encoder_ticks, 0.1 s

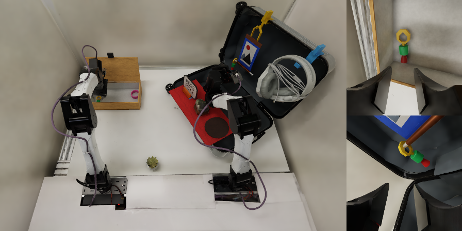R joints 13 119 72 51 55 48, 567 -296 207, 75 -66 4, -39 -49 -78, 43. L joints 6 125 105 -47 -15 8, 474 404 84, 35 30 -89, 8 -95 -29, 38. Camera -180 5 950, 52 -2 -86, -2 -100 2
2198,3407,2867,2627,2675,2595,43,2119,3468,3242,1510,1873,2135,38

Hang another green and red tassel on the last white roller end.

2198,3407,2867,2627,2675,2595,44,2128,3473,3217,1554,1878,2142,38
